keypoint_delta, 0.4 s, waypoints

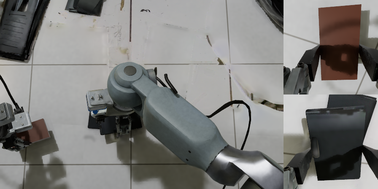R -65 1150 258, -12 99 -2, -18 0 98, 75. L -318 1128 208, 24 97 9, 34 1 -94, 54. Camera 1187, 0 96 27, 100 0 0

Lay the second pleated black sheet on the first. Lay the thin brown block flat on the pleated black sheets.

R469516512499499507501500493 L515499504494499503511500486
